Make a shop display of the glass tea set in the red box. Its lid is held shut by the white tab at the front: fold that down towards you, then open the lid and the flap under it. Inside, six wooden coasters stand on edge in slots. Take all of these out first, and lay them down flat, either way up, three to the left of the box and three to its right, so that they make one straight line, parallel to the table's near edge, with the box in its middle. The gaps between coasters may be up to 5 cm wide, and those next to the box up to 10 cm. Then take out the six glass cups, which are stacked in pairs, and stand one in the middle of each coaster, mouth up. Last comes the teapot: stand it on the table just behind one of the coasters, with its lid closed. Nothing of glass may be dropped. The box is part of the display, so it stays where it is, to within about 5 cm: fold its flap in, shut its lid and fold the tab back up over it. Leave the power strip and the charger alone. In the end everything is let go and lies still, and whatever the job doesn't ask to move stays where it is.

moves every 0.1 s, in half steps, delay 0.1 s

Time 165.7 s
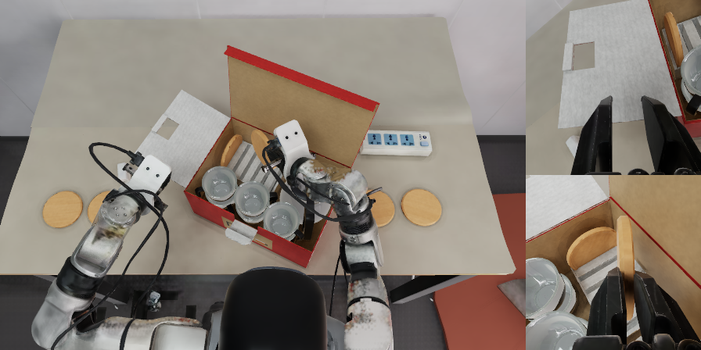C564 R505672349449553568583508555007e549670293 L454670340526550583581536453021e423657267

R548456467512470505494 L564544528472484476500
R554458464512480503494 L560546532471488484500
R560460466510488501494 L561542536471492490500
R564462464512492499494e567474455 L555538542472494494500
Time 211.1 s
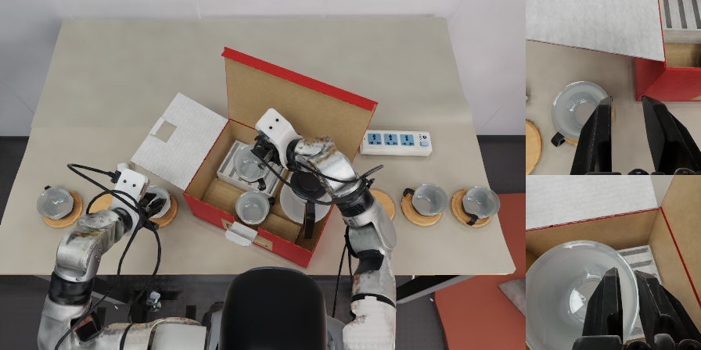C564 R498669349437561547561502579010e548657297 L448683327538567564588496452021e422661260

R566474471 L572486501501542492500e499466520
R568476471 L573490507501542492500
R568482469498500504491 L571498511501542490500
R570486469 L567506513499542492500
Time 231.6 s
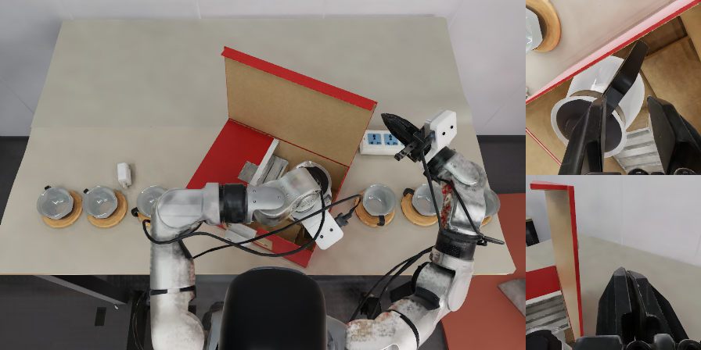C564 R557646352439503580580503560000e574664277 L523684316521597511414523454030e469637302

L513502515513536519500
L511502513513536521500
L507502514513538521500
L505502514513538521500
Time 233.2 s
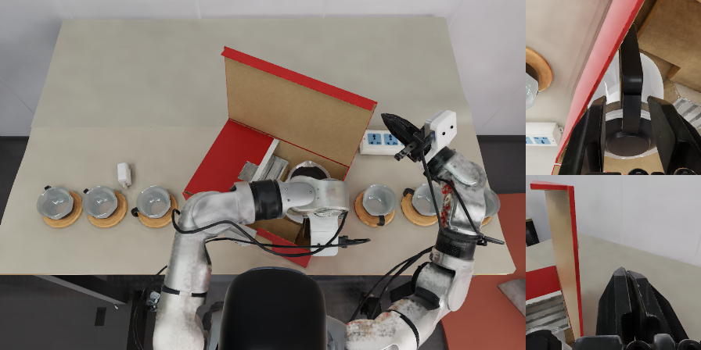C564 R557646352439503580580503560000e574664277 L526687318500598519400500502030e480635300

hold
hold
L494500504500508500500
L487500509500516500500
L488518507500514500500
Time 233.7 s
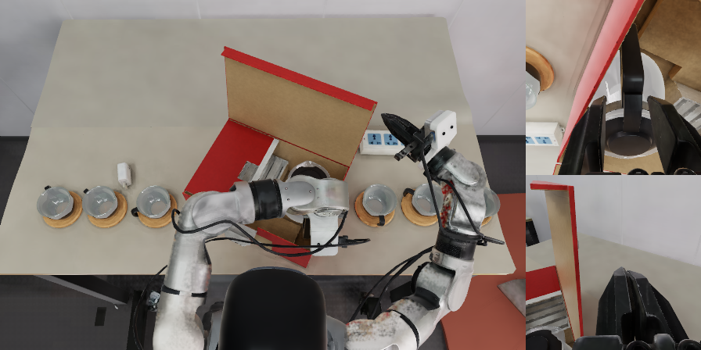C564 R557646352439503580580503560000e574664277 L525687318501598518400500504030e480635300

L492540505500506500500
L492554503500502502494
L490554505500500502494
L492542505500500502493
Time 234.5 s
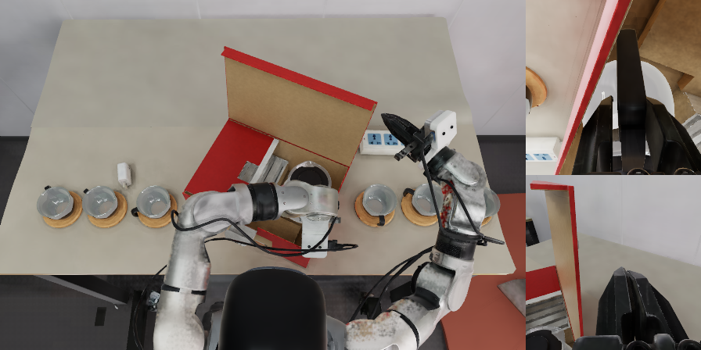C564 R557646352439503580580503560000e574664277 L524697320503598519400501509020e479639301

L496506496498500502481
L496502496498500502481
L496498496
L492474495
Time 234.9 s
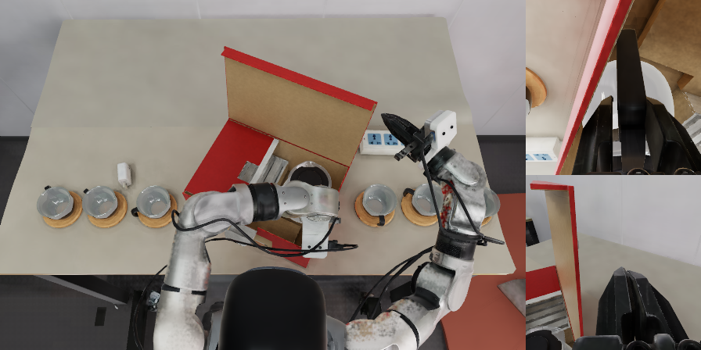C564 R557646352439503580580503560000e574664277 L524697320502598519400501509020e479638301

L485450491
L481418489
L477402490
L473388482504510494490
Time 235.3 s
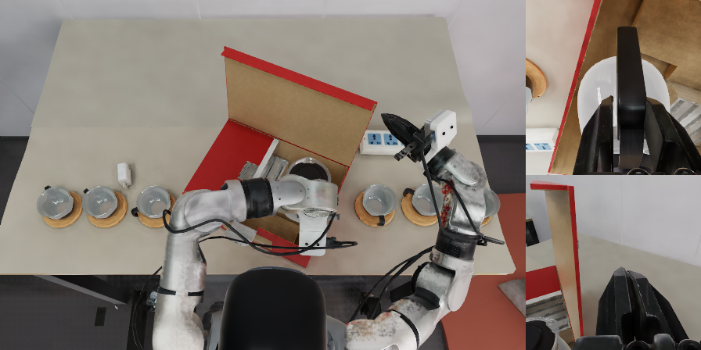C564 R557646352439503580580503560000e574664277 L521685319501598519400499509019e475632299

L470382474507520489490
L458398475511526489490
L450420477511526489490e429454463
L439444490510518493490e429466463
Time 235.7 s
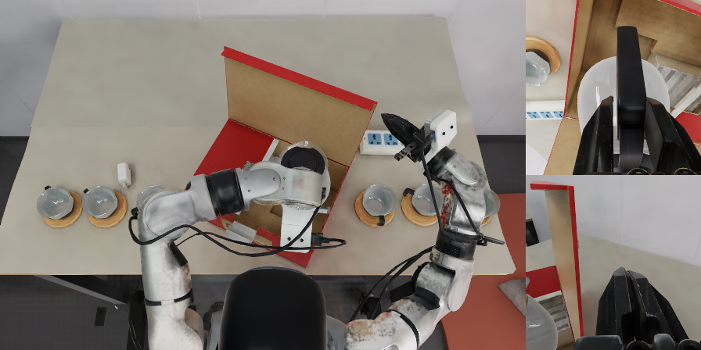C564 R557646352439503580580503560000e574664277 L515667317509597524402505518019e466624296

L436462498508510493490
L433482511504502498490
L429482519504496498490
L430488529504492500490
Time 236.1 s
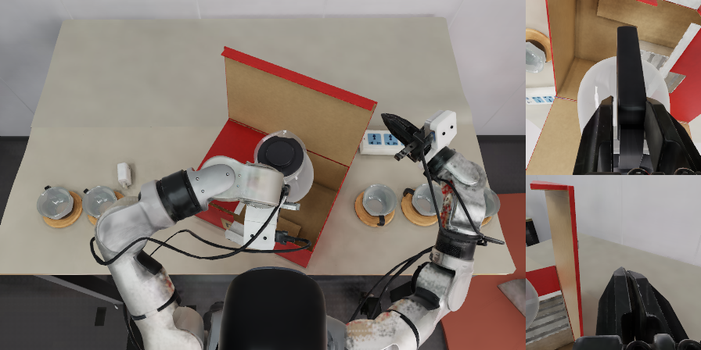C564 R557646352439503580580503560000e574664277 L502659318515594529403509523019e453621290

L428494535504488502490
L429498541502484502490e473502482
L427500543502480502490e477500484
L427504545500478504490
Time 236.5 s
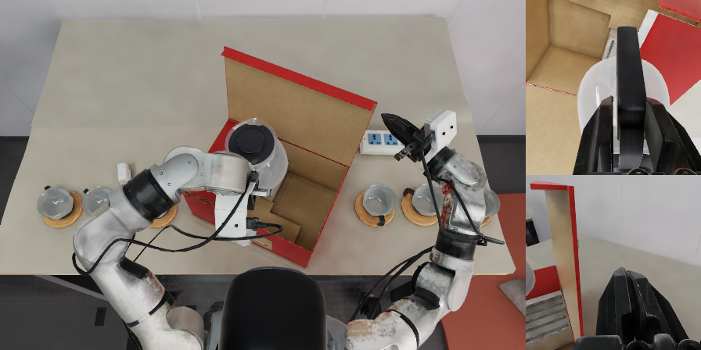C564 R557646352439503580580503560000e574664277 L490658324513594532401508515019e447622287

L429506545500476504490
L427510545500476504490
L425510545500474504490
L427514545500474504490
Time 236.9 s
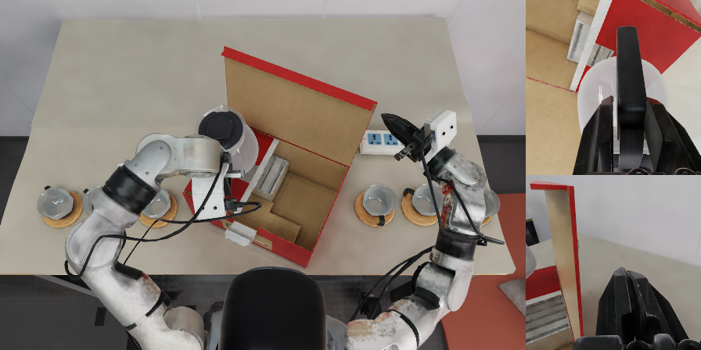C564 R557646352439503580580503560000e574664277 L477659331507594533400507501019e444624287

L429516545498474504490
L429520543498474504490e505504508
L429522543498472504490e509504511
L431530539498472504490
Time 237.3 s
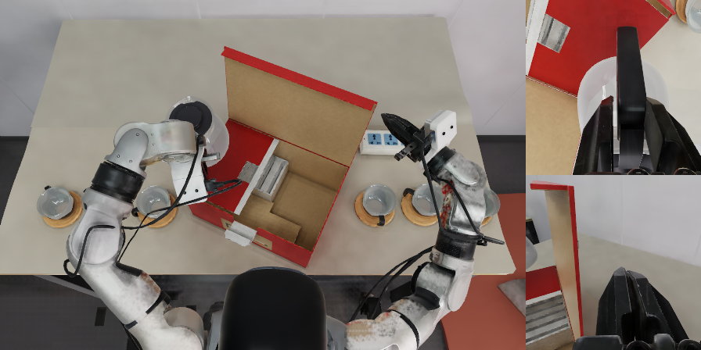C564 R557646352439503580580503560000e574664277 L465662339500594533401505485019e444626288

L432534537498472504490
L438544530496474504490
L442550526494476504490
L453558517494478502490
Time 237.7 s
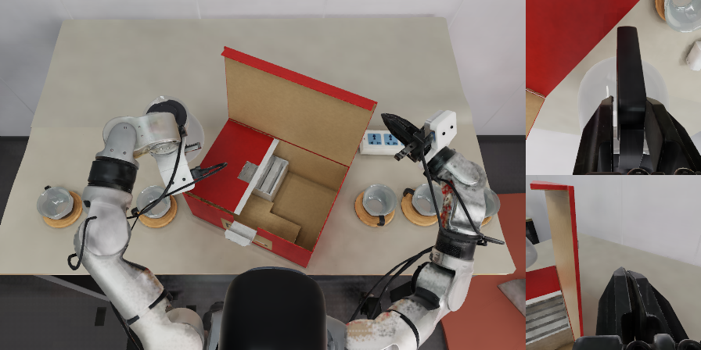C564 R557646352439503580580503560000e574664277 L456669344495595530404504471019e444629291

L459564509494480502490
L470564502494482500490
L480560499494486502490
L488550499494490500490
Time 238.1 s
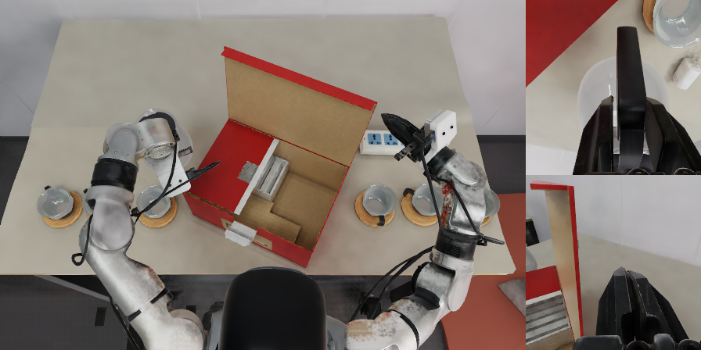C564 R557646352439503580580503560000e574664277 L450680345492596525408502461019e444634293

L490528501498494502490
L492522501498494502490
L494522500
L494526498496496500490
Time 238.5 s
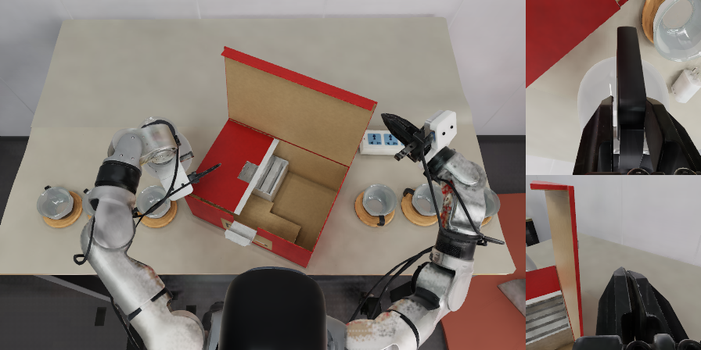C564 R557646352439503580580503560000e574664277 L449687345491597522409501458019e443636293

L494522498
L492518501496494502490
L494516498
L494516500498494502490
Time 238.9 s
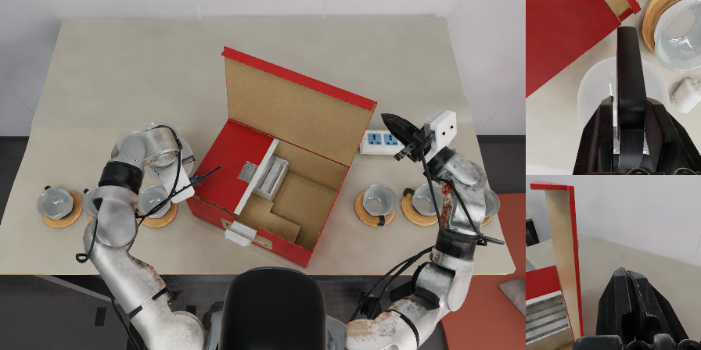C564 R557646352439503580580503560000e574664277 L449690345491598520410501457019e443637294

L494516498
L494512500
L494506500
L492502501
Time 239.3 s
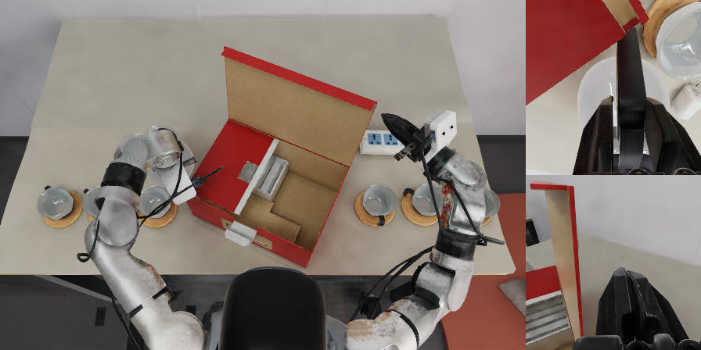C564 R557646352439503579580503560000e574664277 L449692345491598519410501456019e443638294

L492502501
L492502501
L492502501
L494500500
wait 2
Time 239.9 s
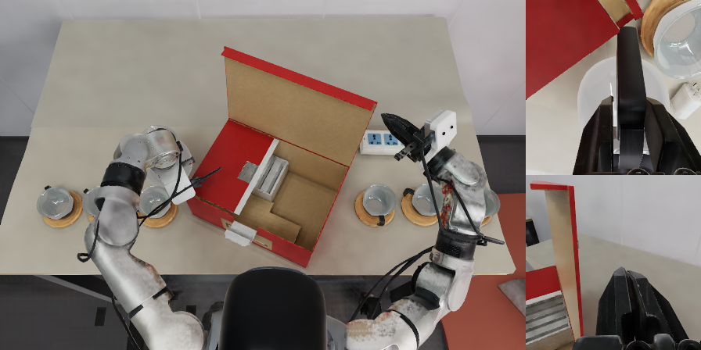C564 R557646352439503579580503560000e574664277 L448692345490598519411500455019e444639294

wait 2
R481502521 L494510504
R463502541 L488518507
R459506551 L490522505
R467512546 L494520502
R478510524 L500516502
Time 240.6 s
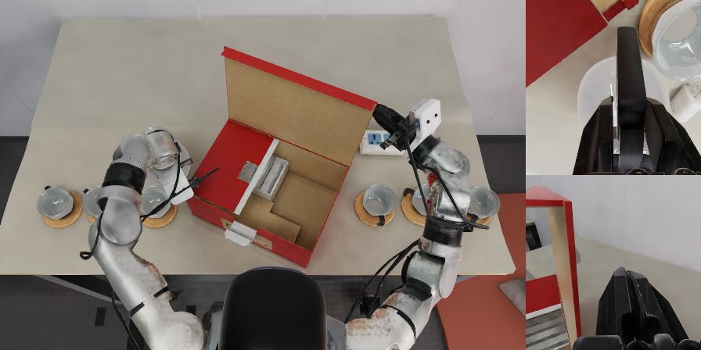C564 R550645358438502579579503562000e570663282 L447695346490598519411500455019e444640295

R482508503 L500512502
R476500470496492496500 L500502502500500500522
R466496444492482495500 L500498498498500500522
R459496427491474493500 L502494496498500498517
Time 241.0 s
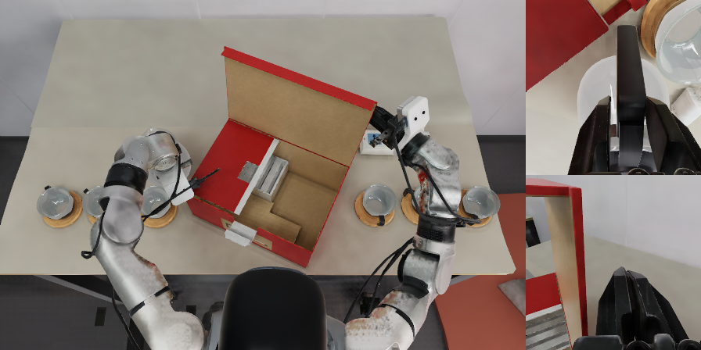C564 R546647358438505578578503562000e570663282 L446697346490597520411500454030e444641296

R455498423491470493500 L504492494
R452504421491468493500 L509466491
R455510423491468491500 L511442487
R457518423491472491500 L496440472500510498500
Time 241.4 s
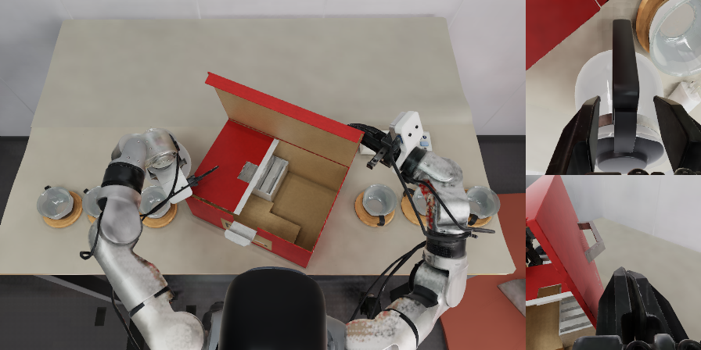C564 R539647345427513567567502574000e574663277 L446692346489597520411499454040e443639294

R461522425491478491500 L479454459502516500500
R463528426491482493500 L461470451504524502500
R465530430493484492500 L456480449506530506500
R467536434495486490500 L452484447506532506500
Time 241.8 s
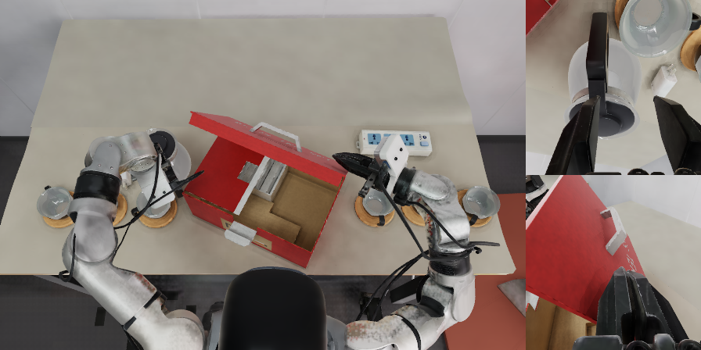C564 R532652332419521555557503582000e576665272 L440683340490596525409502459040e437634287

R470540438495488490500 L452484447507532508500
R474548442495488490500 L474494466502524506500
R476552446495490490500 L495500484498514504500
R479558451495492490500 L510504495498508500500
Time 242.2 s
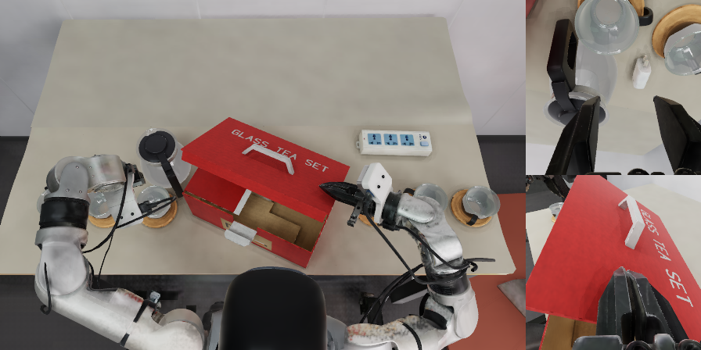C564 R526662320417530546549503587000e578669265 L431680333491595531404500472040e431634278

R479560455495494490500 L508504495
R486568465495496488500 L508504497
R490572471497498486500 L506504500
R495566480497498488500 L506504498
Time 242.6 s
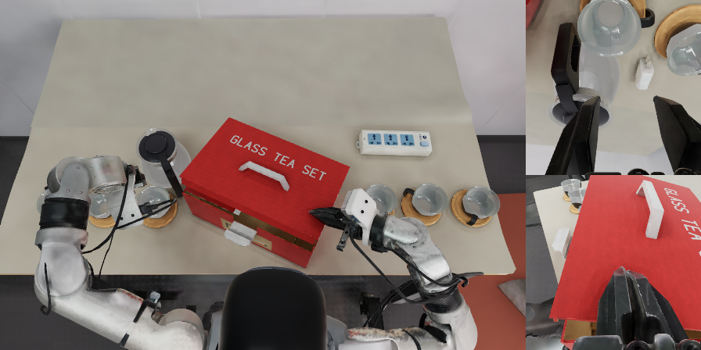C564 R523673313417537542546503589000e578673259 L432680333492595532404501473040e431634278

R497556488497498490500 L502504498
R500544494498500494500 L502504498
R502538496
R502522498
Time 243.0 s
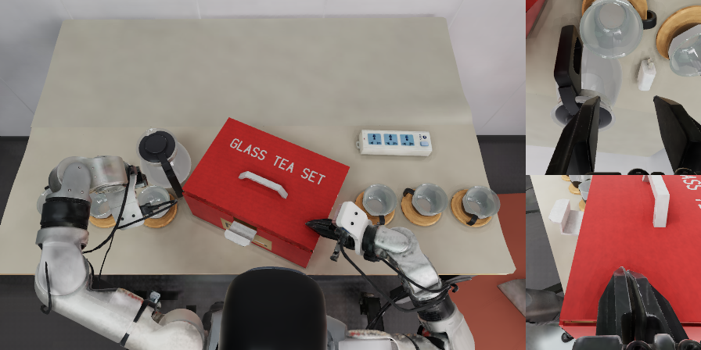C564 R522680311418540541545501589000e577676256 L432680332492595531403500474040e431634278

R502508500
R482494497503490492500
R460484495511478487500
R441486490515470483500
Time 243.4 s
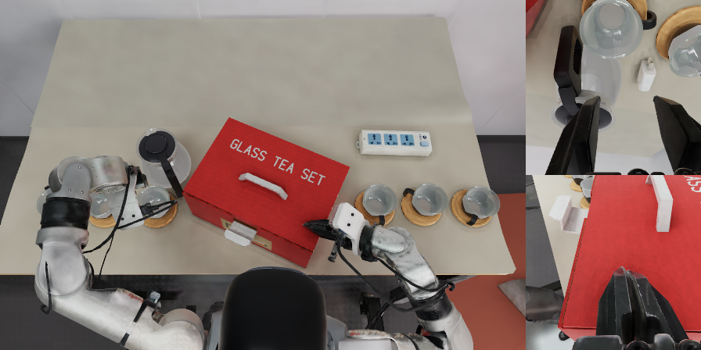C564 R519679311417541539541497591000e577676258 L432680332492595531403500474040e431634278

R437498486515472483500
R435500486515472483540
R435496486515474483540
R437494488517474481540
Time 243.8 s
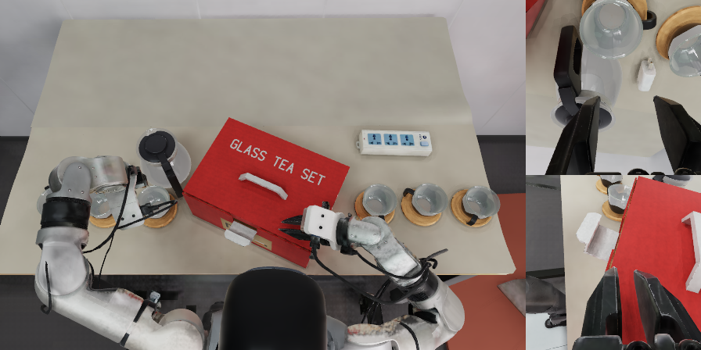C564 R505674309415545526519480596030e573672271 L432680332492595531403500474040e431634278

R439496486517474481534
R441502488517472481520
R443506490517472481508
R448520496517474479500
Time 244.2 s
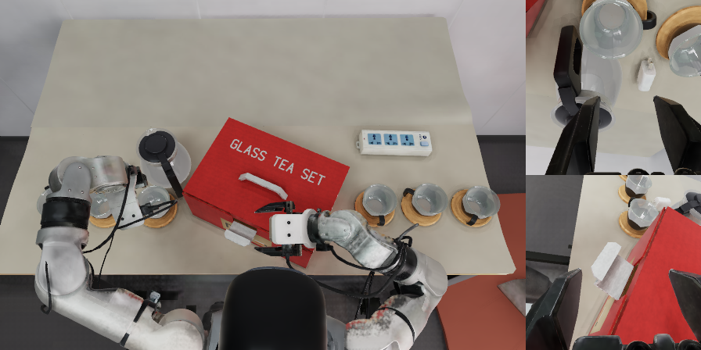C564 R495672305416551517499467594063e568668282 L432680332492595531403500474040e431634278

R452532499517476479500
R462544501515478479500
R474546504511482483500
R482542507509488485500
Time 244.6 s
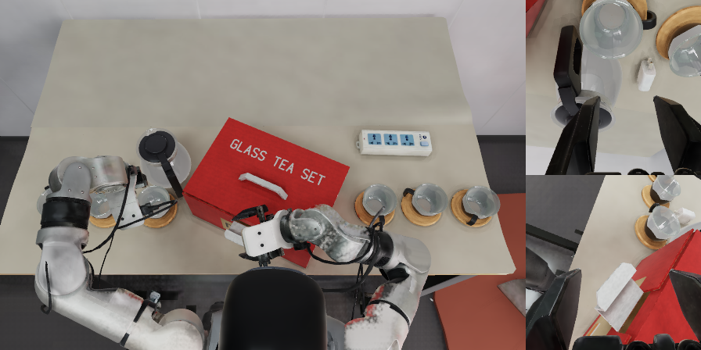C564 R486677303420560509479459589063e561665289 L432680332492595531403500474040e431634278

R486530507507490489500
R491524509507492491500
R495520512506494494500
R495518512506494494500
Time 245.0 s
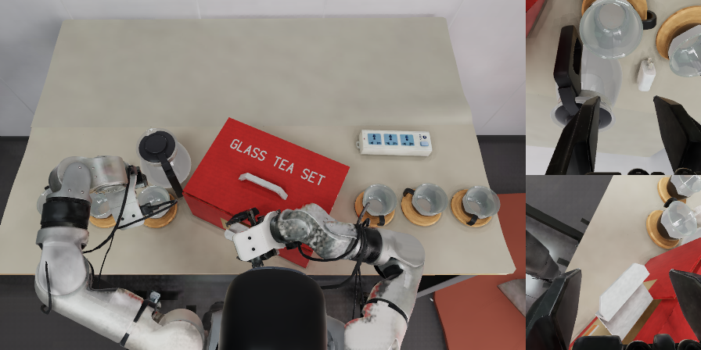C564 R484683304425565505469458585063e559665291 L432680332492595531403500474040e431634278

R495516512506494494500
R497516512506496494500
R497516512506496496500
R497512512504496496500
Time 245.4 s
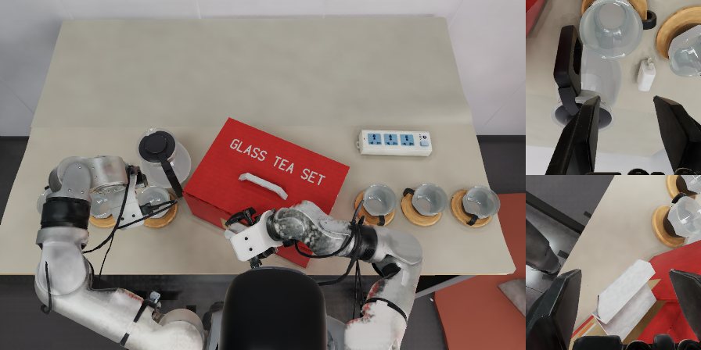C564 R483686305427568504464457583063e558664291 L432680332492595531403500474040e431634278

R497504510
R499500508
R498498506
R498498506
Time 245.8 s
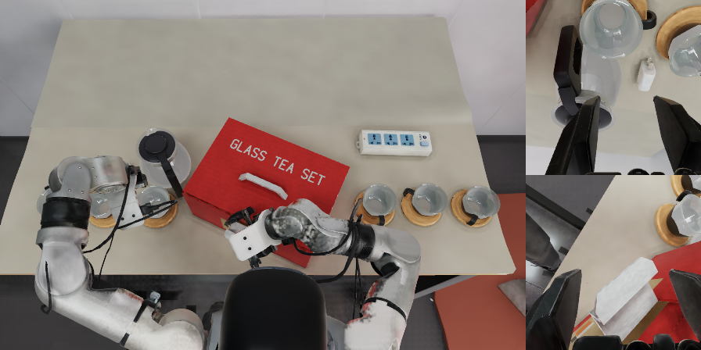C564 R483687305428569503462457582063e558664291 L432680332492595531403500474040e431634278

R498498506
R498498504
hold
hold
hold
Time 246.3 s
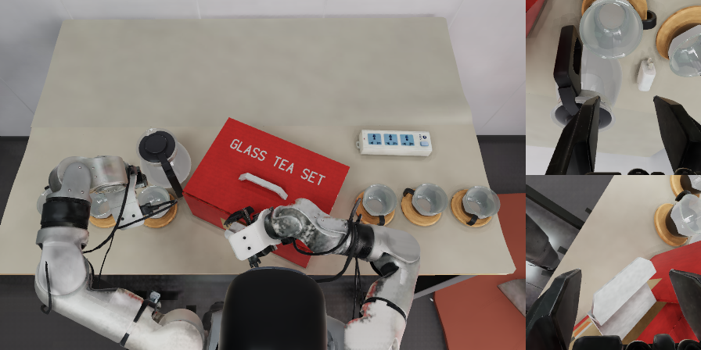C564 R483686306428569504463456582063e558664292 L432680332492595531403500474040e431634278

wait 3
R505488512496510502500
R508474524494518504500
R516468529488526505490
R522468531484532505490
R524474532482536507488
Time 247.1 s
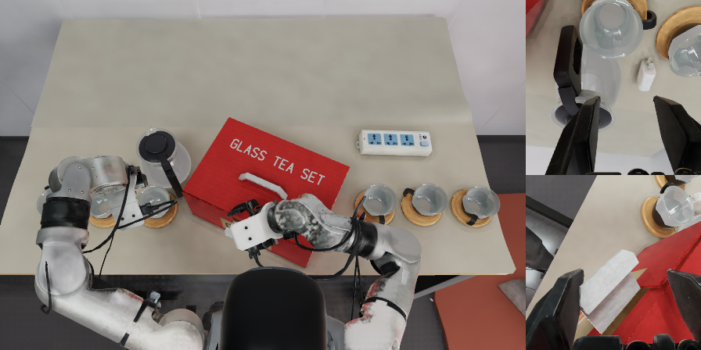C564 R485683310427568509473459587058e558663292 L432680332492595531403500474040e431634278

R526478534483536509493
R526484532483536511492
R526490530483536511494
R526496526483536511492
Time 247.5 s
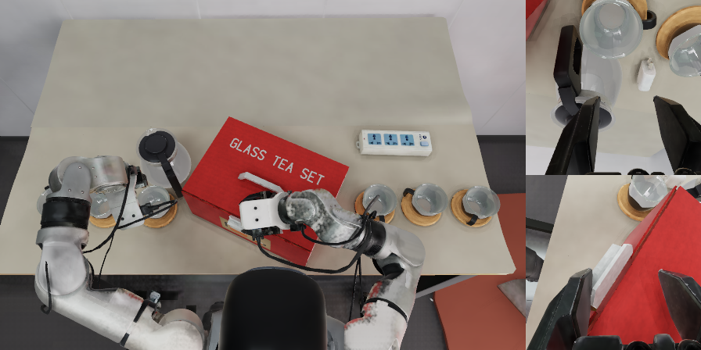C564 R490679316427565519497468595045e559664291 L432680332492595531403500474040e431634278

R526500524483536511494
R525504520483534513492
R525508518483534513494
R519510513489522509500
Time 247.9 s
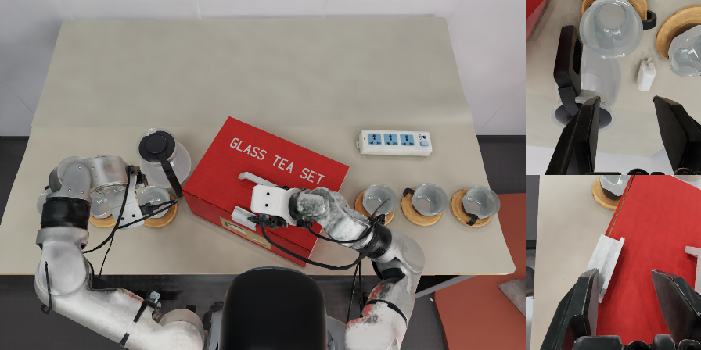C564 R494679320427562529520479596036e560667289 L432680332492595531403500474040e431634278

R511510507494510502500
R508512505
R508514505
R508512503
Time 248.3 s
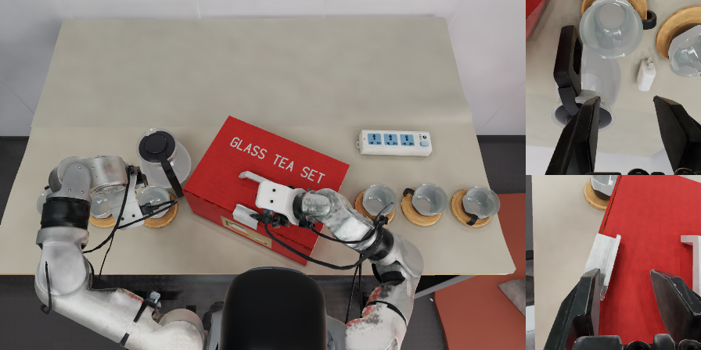C564 R495680321426560530523482596035e560669288 L432680332492595531403500474040e431634278

R508510501
R527474486498504496504
R544438471
R554408468500500498519
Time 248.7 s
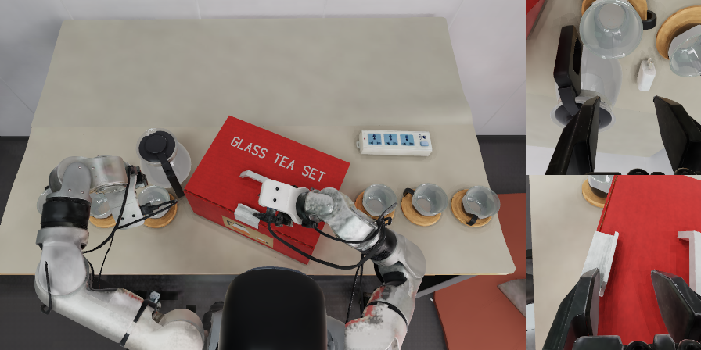C564 R498677321428561532526481595037e562667288 L432680332492595531403500474040e431634278

R554402470498496500517
R537440483496498500509
R513476489494498502500
R502502494494498500500
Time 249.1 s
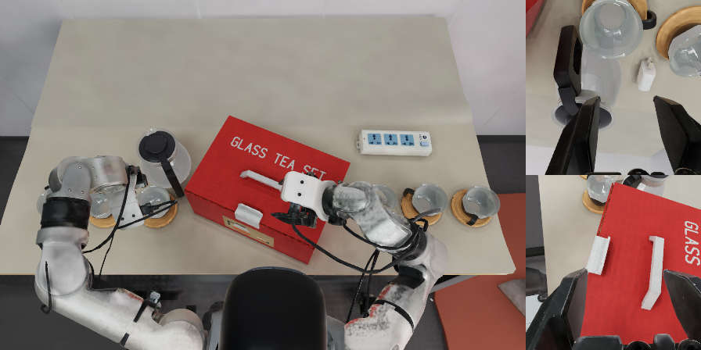C564 R506662318428561532525480595054e566658287 L432680332492595531403500474040e431634278

R500504498
R500506498
R500504498
R500504498
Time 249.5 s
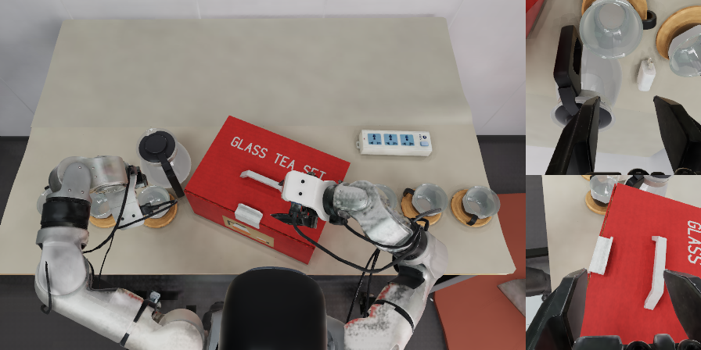C564 R506662317427561531525481595054e566658287 L432680332492595531403500474040e431634278

hold
hold
hold
hold
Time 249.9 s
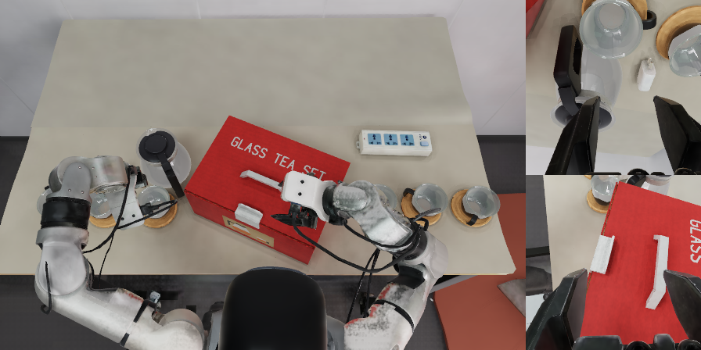C564 R506663317427562530524482595054e566658287 L432680332492595531403500474040e431634278

hold
hold
hold
hold
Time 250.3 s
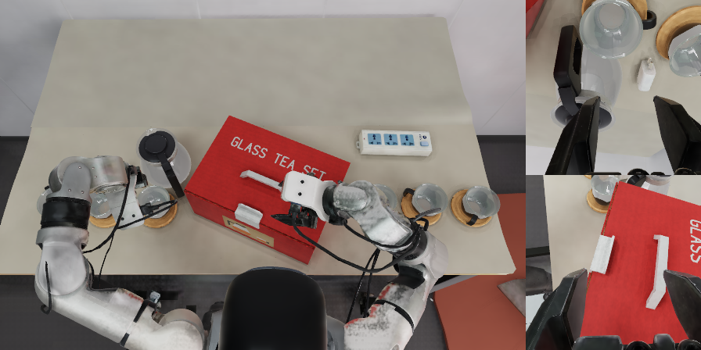C564 R506663317427562530524482595054e566658287 L432680332492595531403500474040e431634278

hold
hold
hold
hold
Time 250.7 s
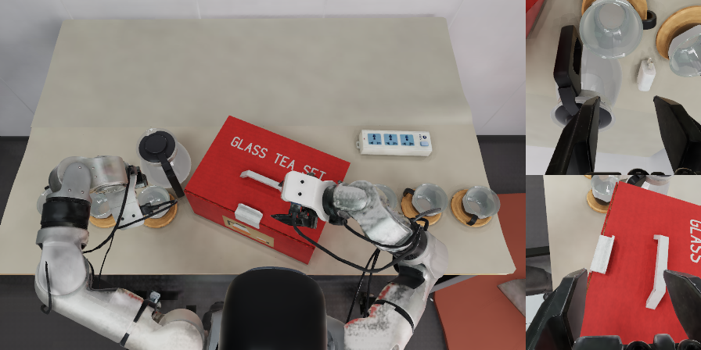C564 R506663317427562530524482595054e566658287 L432680332492595531403500474040e431634278

hold
hold
hold
hold
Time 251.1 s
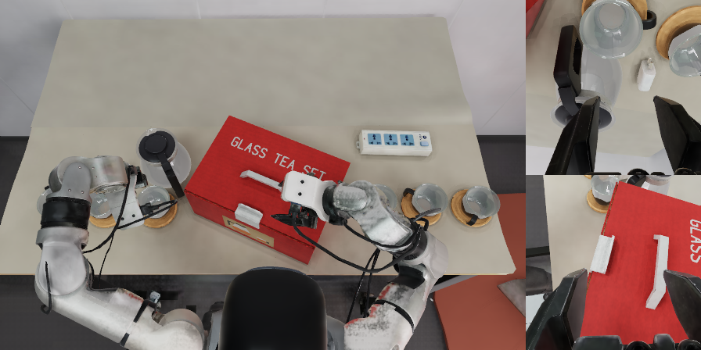C564 R506663317427562530524482595054e566658287 L432680332492595531403500474040e431634278

done
